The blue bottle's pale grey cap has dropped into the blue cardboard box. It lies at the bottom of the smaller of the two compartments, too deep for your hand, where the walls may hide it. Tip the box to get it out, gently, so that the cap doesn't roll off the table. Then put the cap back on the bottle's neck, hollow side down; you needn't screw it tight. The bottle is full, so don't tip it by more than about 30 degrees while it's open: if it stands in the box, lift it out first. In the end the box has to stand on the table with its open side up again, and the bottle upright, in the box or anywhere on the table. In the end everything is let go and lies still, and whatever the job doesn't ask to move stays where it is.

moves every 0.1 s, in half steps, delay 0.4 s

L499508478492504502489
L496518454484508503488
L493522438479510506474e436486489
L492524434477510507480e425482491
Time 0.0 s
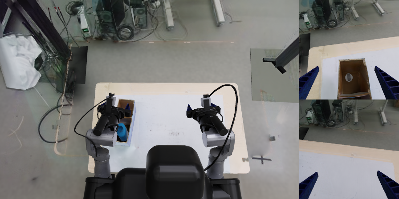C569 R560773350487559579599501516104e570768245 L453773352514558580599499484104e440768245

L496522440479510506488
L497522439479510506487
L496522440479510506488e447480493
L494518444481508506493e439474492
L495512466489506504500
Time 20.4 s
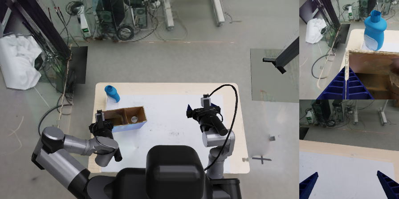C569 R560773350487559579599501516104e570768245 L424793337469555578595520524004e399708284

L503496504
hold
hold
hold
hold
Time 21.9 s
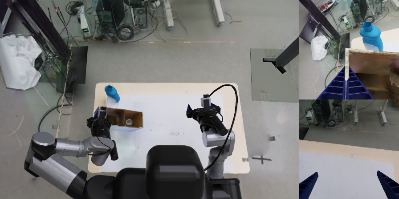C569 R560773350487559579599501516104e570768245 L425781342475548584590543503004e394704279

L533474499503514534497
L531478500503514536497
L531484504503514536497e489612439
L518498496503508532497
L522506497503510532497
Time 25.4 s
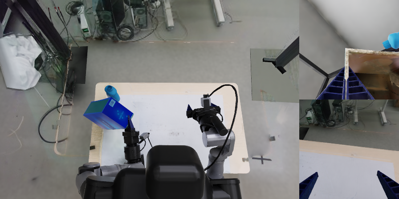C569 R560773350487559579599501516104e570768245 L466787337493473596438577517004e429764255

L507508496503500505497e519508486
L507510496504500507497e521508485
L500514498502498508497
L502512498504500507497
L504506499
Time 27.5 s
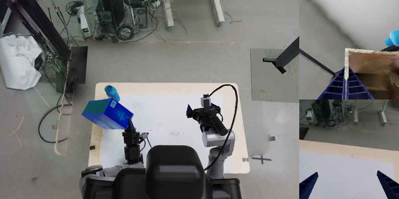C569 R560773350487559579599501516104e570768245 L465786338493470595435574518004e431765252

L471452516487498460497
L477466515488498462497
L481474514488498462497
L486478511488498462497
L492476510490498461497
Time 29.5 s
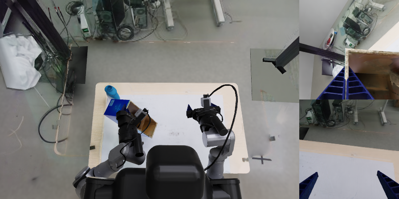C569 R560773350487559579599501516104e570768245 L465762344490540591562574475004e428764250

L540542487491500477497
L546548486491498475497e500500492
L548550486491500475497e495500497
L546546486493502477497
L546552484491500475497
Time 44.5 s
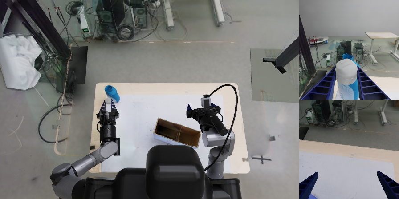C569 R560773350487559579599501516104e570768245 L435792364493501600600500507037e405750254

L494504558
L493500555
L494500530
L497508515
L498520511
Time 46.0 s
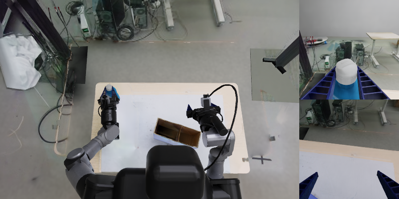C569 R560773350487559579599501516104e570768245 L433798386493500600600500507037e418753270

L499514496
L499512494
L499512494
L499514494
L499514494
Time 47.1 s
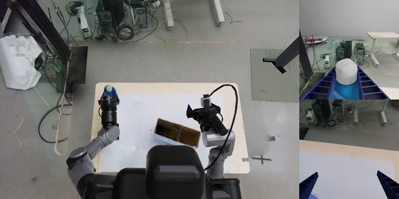C569 R560773350487559579599501516104e570768245 L433801386493501600600500507037e420753271

hold
L500498502502500500522
L500498502502500500522
L502500500500500500519
hold
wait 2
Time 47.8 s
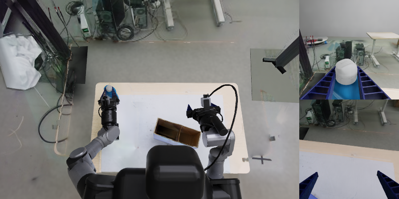C569 R560773350487559579599501516104e570768245 L433801386493500600600500507047e420753271

hold
L501490473
L503482448
L507480443
L508486468
L505472456
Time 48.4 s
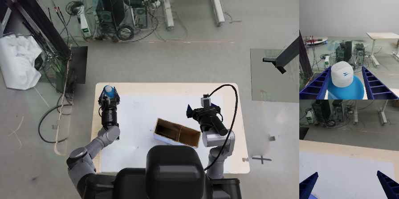C569 R560773350487559579599501516104e570768245 L433800385493500600600501507057e419753270

L506454433
L508470451
L507490484
hold
hold
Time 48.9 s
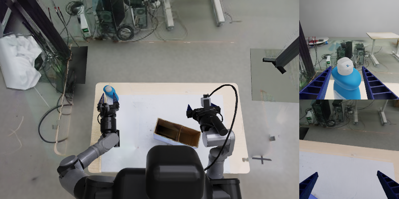C569 R560773350487559579599501516104e570768245 L434795373492500600600501508057e411752261

hold
hold
hold
hold
hold
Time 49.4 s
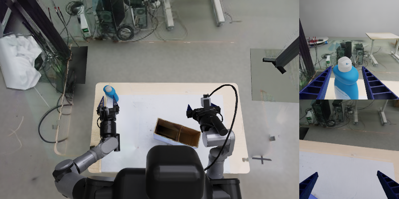C569 R560773350487559579599501516104e570768245 L435792369493500600600500507057e407750257

hold
hold
hold
hold
hold
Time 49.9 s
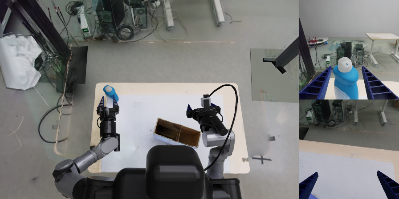C569 R560773350487559579599501516104e570768245 L435792369493500600600500507057e407750257

hold
hold
hold
hold
hold
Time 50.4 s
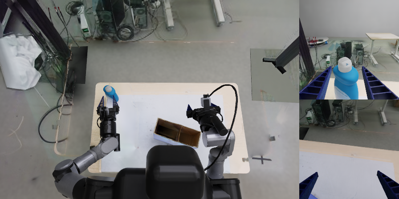C569 R560773350487559579599501516104e570768245 L435792369493500600600500507057e407750257

done
